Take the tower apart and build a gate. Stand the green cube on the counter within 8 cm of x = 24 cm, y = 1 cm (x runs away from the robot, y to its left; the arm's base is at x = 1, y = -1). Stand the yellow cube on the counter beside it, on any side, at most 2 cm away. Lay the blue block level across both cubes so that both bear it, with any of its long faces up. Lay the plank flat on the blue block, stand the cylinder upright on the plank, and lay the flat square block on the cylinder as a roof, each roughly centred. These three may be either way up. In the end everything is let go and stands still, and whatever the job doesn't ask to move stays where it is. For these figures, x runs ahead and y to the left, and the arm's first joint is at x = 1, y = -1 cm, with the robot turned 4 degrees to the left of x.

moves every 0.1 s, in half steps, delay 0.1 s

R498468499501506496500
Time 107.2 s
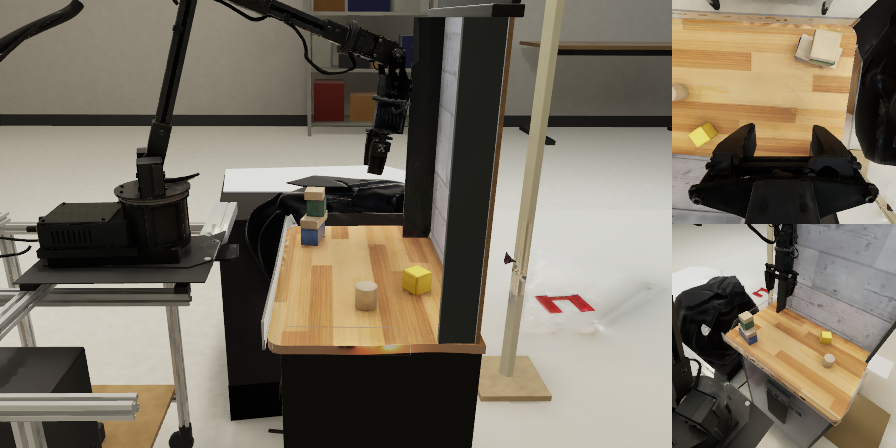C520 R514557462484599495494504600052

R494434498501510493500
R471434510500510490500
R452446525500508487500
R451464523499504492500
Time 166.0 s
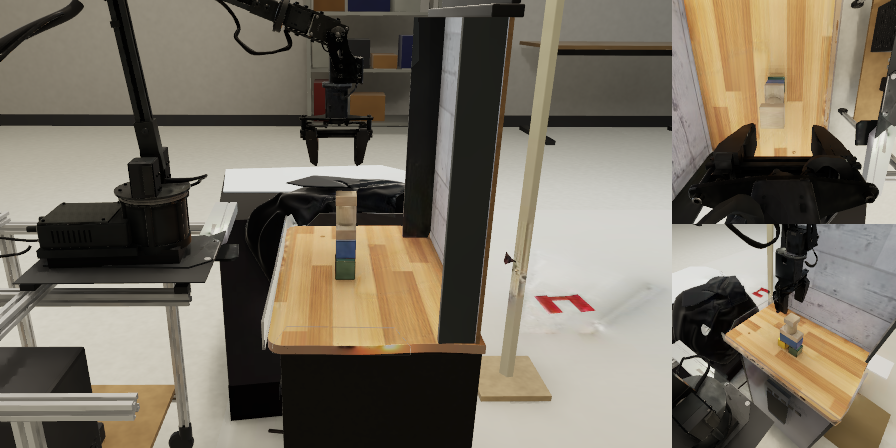C520 R500549442500600499400500501051

done
